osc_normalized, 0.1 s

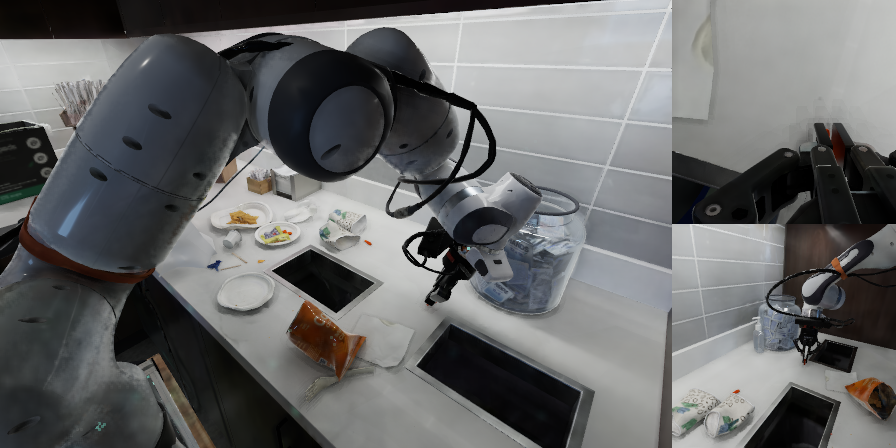R 621 -79 26, -12 35 -93, 94 35 1, 9. Camera 43 -365 569, 60 64 -48, 72 -69 -2

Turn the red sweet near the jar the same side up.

[-0.001, 0.011, 0.002, -0.110, -0.039, 0.000, 0.99]
